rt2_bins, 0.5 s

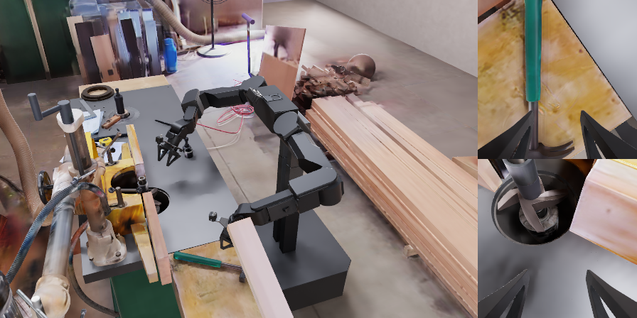R 618 -106 113, 57 31 -76, 47 -88 0, 62. L 501 473 93, 35 -23 -91, -56 -83 -1, 51. Base. Camera 830 1560 1249, -28 -78 -56, -94 33 0

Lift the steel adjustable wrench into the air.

0 117 79 123 129 125 139 115 128 128 128 128 128 128 121 128 128 128
